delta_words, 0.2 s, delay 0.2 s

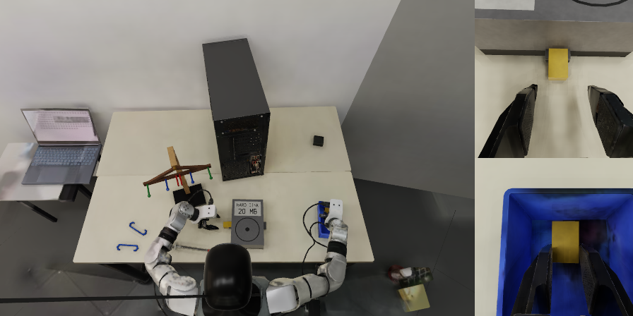R 346 1125 417, 7 77 64, 99 3 -14, 21. L -112 1099 379, 70 71 -3, -2 -3 -100, 45. Camera 1147, -2 85 53, 100 3 0

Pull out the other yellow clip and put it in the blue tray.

R left 1 down 2 near 1 tipnear 1 tipright 1 open 12 L tipaway 0 close 1
